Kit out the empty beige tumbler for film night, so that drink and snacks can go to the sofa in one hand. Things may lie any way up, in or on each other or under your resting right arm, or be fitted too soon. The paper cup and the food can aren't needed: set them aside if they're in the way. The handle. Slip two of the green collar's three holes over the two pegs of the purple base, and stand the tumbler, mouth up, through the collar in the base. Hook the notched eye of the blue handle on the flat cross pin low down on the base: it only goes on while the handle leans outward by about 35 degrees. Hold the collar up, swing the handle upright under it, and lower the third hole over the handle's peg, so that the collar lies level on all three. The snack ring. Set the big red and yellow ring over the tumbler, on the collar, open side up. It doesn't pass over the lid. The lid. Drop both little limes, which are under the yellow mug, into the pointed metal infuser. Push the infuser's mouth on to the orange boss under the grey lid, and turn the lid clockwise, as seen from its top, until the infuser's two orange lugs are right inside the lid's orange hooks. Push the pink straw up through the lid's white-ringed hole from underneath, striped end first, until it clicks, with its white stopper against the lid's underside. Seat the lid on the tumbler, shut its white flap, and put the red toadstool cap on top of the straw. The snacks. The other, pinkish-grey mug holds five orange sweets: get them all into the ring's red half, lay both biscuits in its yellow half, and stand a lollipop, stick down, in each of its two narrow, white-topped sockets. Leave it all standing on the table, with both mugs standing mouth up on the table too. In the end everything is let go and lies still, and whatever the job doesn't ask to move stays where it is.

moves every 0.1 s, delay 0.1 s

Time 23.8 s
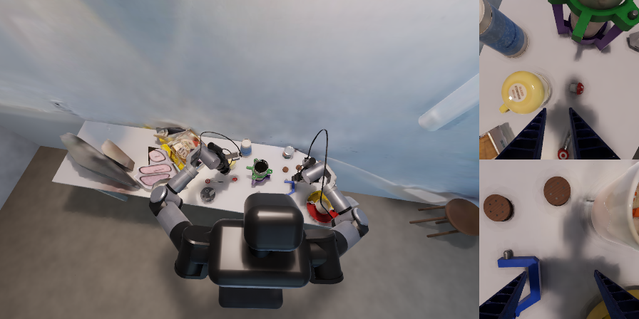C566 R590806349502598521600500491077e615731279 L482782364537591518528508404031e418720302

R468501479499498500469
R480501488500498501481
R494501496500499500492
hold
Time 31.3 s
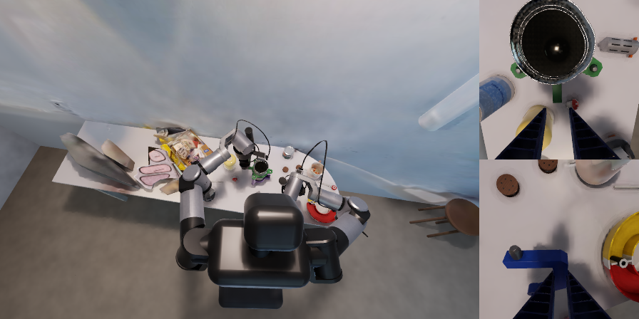C566 R575793333527592529590487458016e615723288 L508776364518598496487499401031e452708320

R488488516527498497490
R490493516527497504490
R491498517525496508490
R495503518523495512490
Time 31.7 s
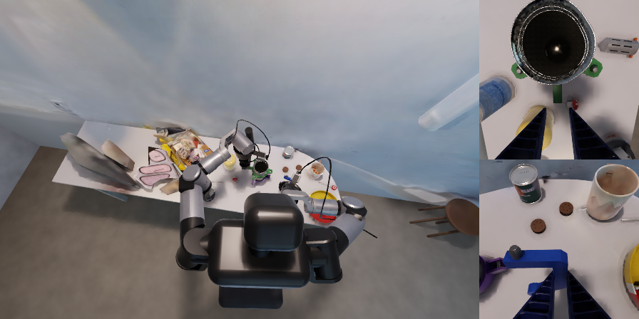C566 R571789340528575560590502456016e614725288 L508776364518598497487499401031e452708320

R495505520521493516490 Le497494501
R500508519519493516490 Le497494501
R500508520519492517490
R494516520517493516490
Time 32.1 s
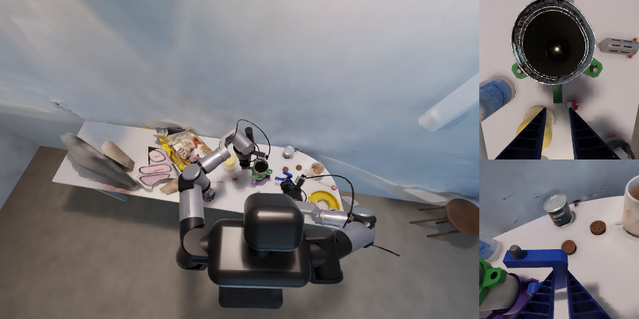C566 R567789351503551586588540473016e623724275 L508776364518598497487499401031e452706321

R488522520516493515490
R480525513510496509490e481532488
R481528506e477531495
R486515503
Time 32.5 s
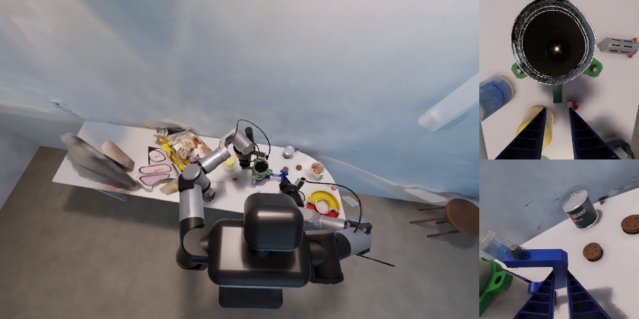C566 R561797357489533594581558489016e620731268 L508776364518598497487499401031e452706321

R497504502
R502499502
hold
hold
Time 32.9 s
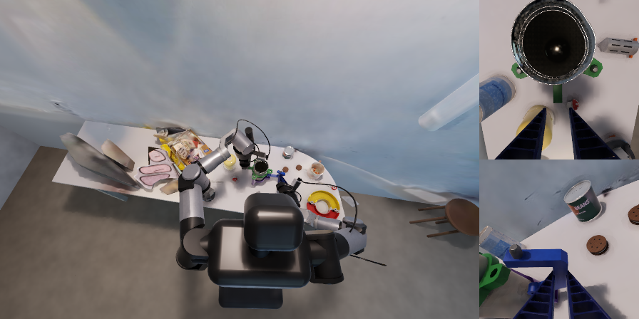C566 R559799357489533594581558489016e617735268 L508776364518598497487499401031e452706321

hold
hold
R501500500
R501501499
R501502499
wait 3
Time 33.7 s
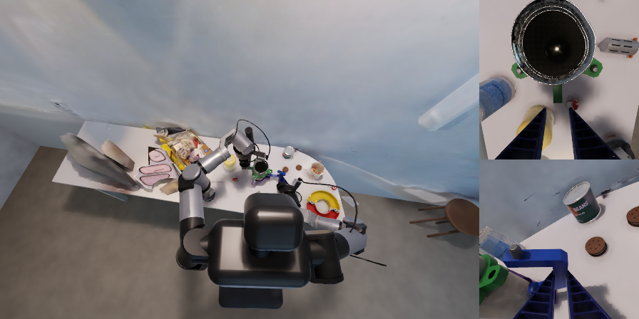C566 R559800358490533594581558489016e617735268 L508776364518598497487499401031e452706321

R499503499
R499505499
R499506498
R499506499
R499506499
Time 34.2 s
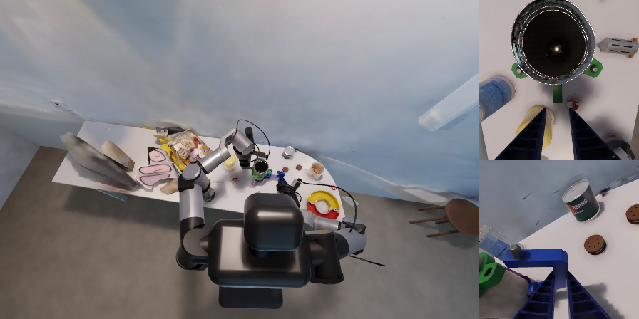C566 R559801357489533594581558489016e616735268 L508776364518598497487499401031e452706321

R500506500
R500507499
R500507499
R499506499
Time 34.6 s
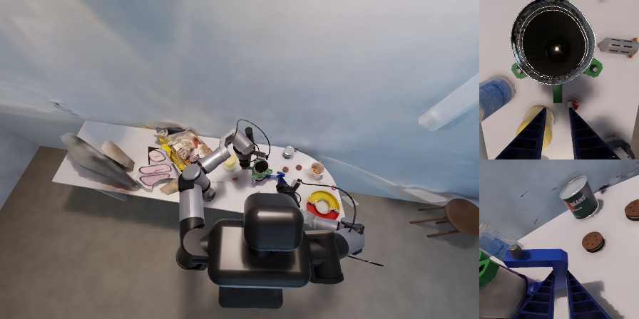C566 R559803357489533594581558489016e615736268 L508776364518598497487499401031e452706321

R500506500
R500506500
R500506500
R500504499
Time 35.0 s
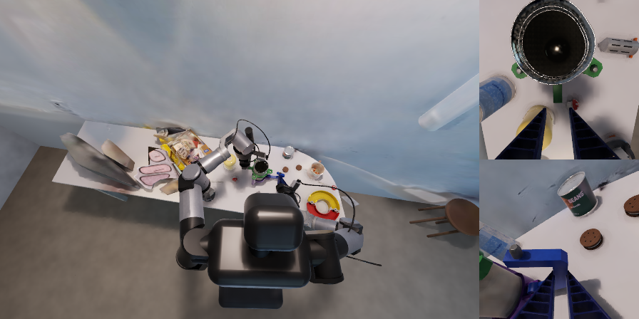C566 R559806357489533594581558489016e614737268 L508776364518598497487499401031e452706321

R500502499
hold
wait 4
L503513500
L505526500500500502500
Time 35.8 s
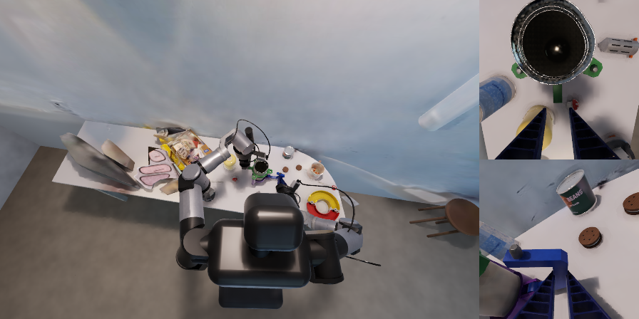C566 R559806357489533594581558489016e614738268 L508777365518598497487499401031e452707321

L504530497
L503525498
L501514499
L500505499
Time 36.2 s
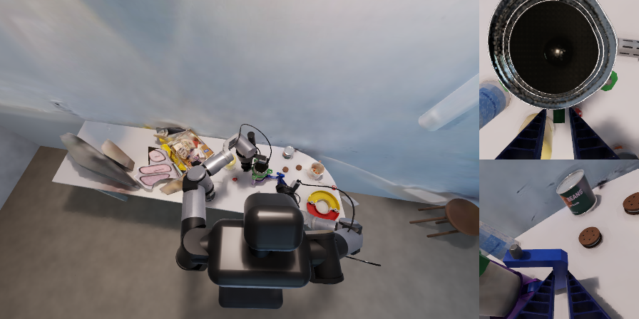C566 R559806357489533594581558489016e614738268 L510786364516599497487499401031e455710320

hold
hold
L500500500500500500468
L500500500500500500468
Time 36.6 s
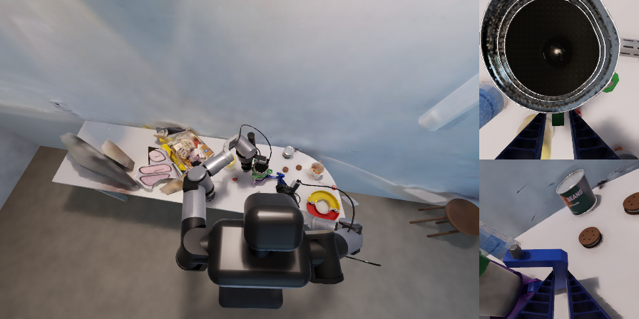C566 R559806357489533594581558489016e614738268 L510787364516599497487499401031e456711320

L500501500500500500482
L500501500500500500487
L500500500500500500487
L500500500500500500487
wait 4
L501498500500500496490
L501495500500500493490
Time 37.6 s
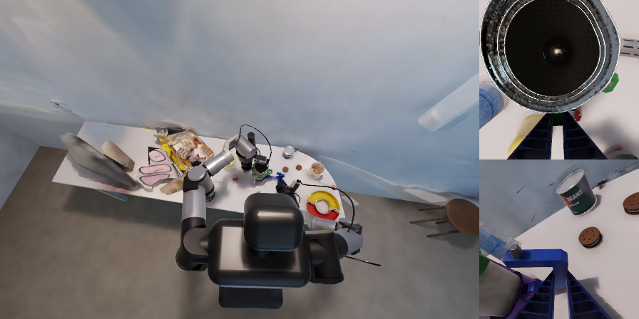C566 R559806357489533594581558489016e614738268 L510787364517598497487499401014e455711320

R499498500500500497490 L500493500500500491490
R499495501500500494490 L501492500500501491490
R497494501499500491490 L500496499500500494490
R497493501498500489490 L501498499
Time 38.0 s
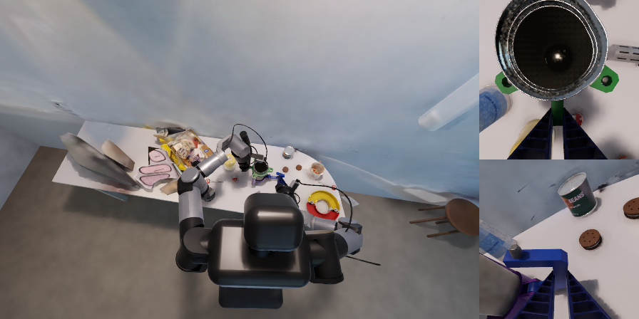C566 R559805357492534594585552489016e613738268 L510785365528596497487500401014e449712319

R495492501498500488490
R494491501498500486490
R494491501498500485490
R493491500498500485490
